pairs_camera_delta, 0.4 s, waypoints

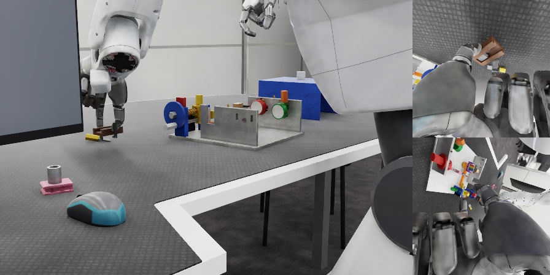R 148 -296 1386, 10 87 -48, 73 -39 -56, 30, tips -52 -77 196, -49 -115 196, -28 -79 94, -8 -80 88, 11 -86 81. L -220 -23 1110, -2 98 20, -78 -14 61, 33, tips -50 79 191, -50 124 193, -26 85 90, -5 87 85, 13 92 75. Camera 251, 0 -98 -20

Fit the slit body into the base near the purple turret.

R: position x=+0 y=+0 z=+0 rotation rx=+0.0 ry=+0.1 rz=+0.0 grip=+1 thumb thumb_x=+0 thumb_y=-1 thumb_z=+0 index index_x=+0 index_y=+0 index_z=+0 middle middle_x=+0 middle_y=+0 middle_z=+0 | L: position x=+0 y=-29 z=-6 rotation rx=-0.1 ry=+0.1 rz=+0.1 grip=-11 thumb thumb_x=+0 thumb_y=-1 thumb_z=+0 index index_x=+0 index_y=+0 index_z=+0
